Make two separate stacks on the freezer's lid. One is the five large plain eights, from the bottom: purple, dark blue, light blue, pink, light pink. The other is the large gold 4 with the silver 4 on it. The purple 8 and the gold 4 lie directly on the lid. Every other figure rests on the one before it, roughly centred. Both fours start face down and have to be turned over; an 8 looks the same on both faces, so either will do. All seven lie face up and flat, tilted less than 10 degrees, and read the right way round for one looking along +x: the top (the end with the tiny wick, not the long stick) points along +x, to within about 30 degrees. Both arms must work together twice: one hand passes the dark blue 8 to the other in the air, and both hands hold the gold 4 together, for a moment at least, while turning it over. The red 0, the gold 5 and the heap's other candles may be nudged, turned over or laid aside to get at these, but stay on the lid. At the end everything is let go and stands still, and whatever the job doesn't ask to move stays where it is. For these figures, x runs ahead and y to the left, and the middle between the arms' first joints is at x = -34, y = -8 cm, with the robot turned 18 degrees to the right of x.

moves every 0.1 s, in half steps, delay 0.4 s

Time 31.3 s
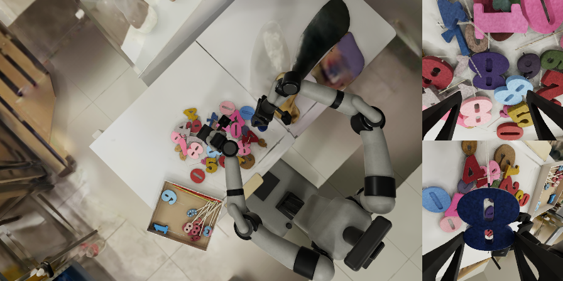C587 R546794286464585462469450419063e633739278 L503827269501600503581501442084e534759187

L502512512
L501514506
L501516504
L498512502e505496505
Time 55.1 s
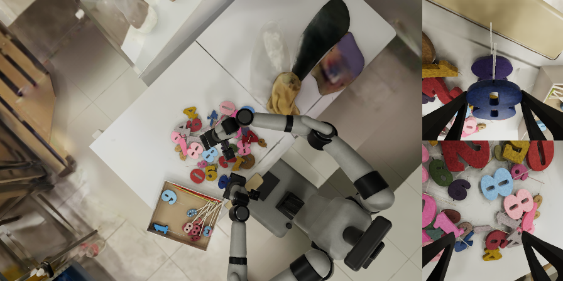C587 R504814267483598487412479457089e599753266 L522828217482598506466500406066e530748128

R487534445502512488500 L500516500
R492526467503510491500 L500508500500500500516
R496518478501506494500 L500506500500500500516
R498510490 L500504500500500502514
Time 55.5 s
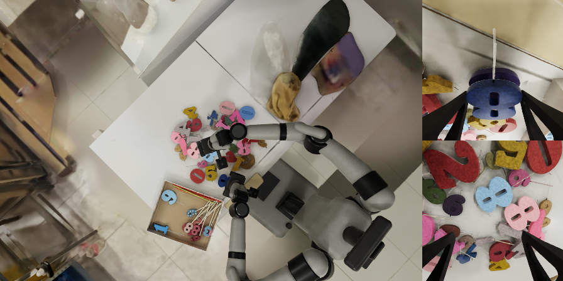C587 R502820258491599493406490467089e596755262 L523837218482598505466499406066e529752131

R499506494
R499502496 L504498497
R499502496 L506494497
Re497486494 L509478494
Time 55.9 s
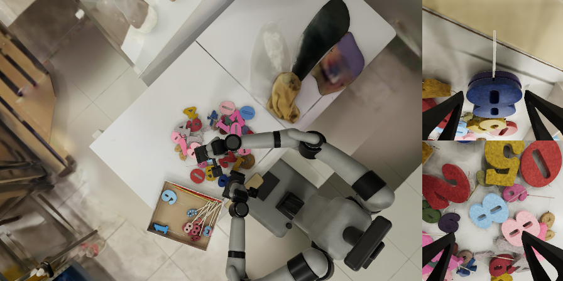C587 R501825252497600495404495473089e592756258 L522838218482598505466499406080e529753131

Re495484493 L511462490
R496496499 L509446482500496500500
R493492497 L508442476500492498500
R497498496 L503448469501484496500
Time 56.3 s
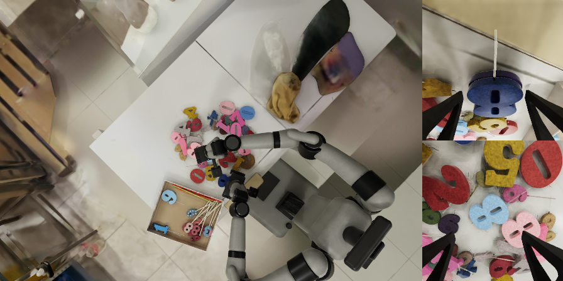C587 R501826252498600495404496473089e591756258 L523837218482598506465499406080e529753130

L498456466505478493500
L490466465507470491500
L486476466509466490500
L485478468510466488500
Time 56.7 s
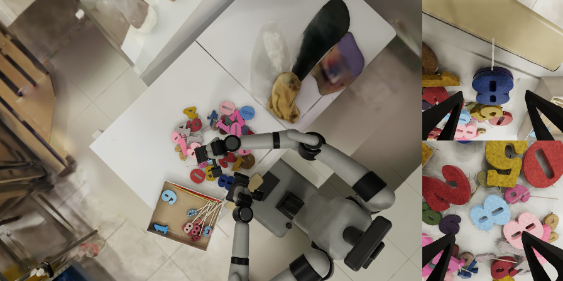C587 R501826252498600495404497474089e591755257 L527828215484599506468501405080e531747126

L486480466510466488500
L484478466508464488500
Re497488494 L487478468508464488500
Re497486494 L487478470510464488500
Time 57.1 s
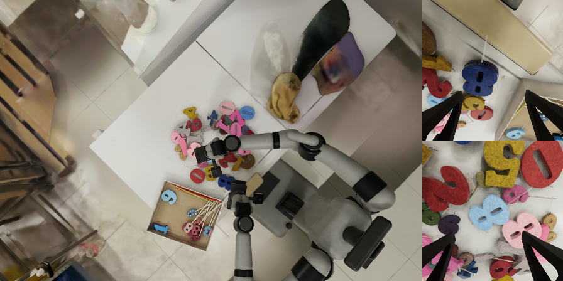C587 R501826252498600495404496474089e591755257 L526823209490599509489508401080e536740119

R498496502 L487478468510464488500
L486480466510464488500
L487480468510466488500
L489480467508466487500
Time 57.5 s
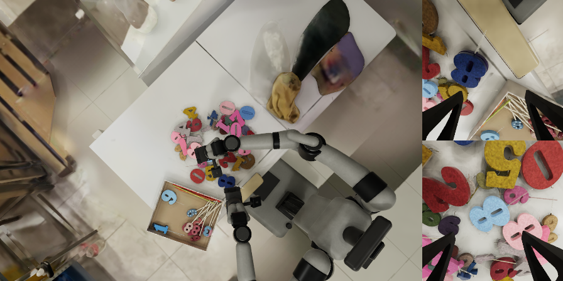C587 R501826252498600495404497473089e590754257 L524819202497599514515514402080e542734113

L488482465508464487500
L490490477505478493500
L492490479503482495500
L495488481507478491500
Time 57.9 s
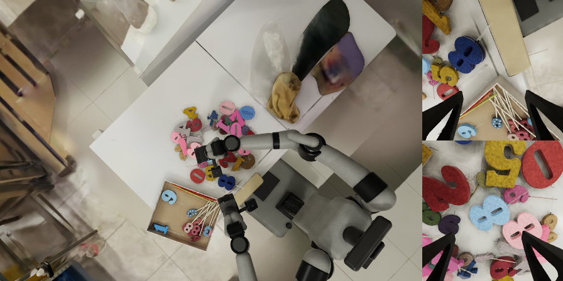C587 R501826252498600495404496473089e590753256 L521815197502598522540519411080e548728109

L490488477505478493500
L491494483501486496500
L494494487501488496500
L493494485503486495500
